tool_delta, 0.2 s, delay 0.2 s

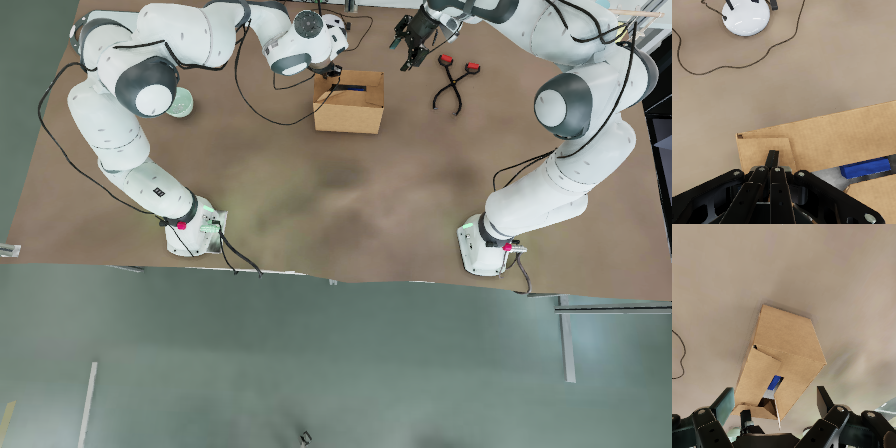R 203 920 793, -44 88 -17, 34 -2 -94, 88. L -30 1005 802, 10 94 33, 96 -1 -28, 0. Camera 1201, 1 97 26, 100 -1 0

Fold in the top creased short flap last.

R500498498500500500501 L503499465501503499499
